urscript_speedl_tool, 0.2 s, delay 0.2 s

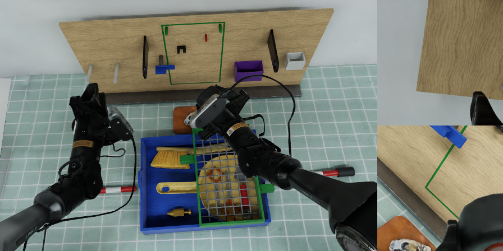R 26 680 411, -38 36 85, 71 -47 52, 61. L -233 614 394, -2 8 100, 17 98 -7, 28. Camera 858, -4 89 45, 100 4 0

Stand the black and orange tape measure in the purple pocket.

speedl(in_tool([-0.010, 0.168, 0.027, -0.68, 0.17, 0.85]), a=5) # right
rq_move(204) # right
speedl(in_tool([0.192, 0.099, 0.057, 0.03, 0.29, 0.23]), a=5) # left
rq_move(183) # left
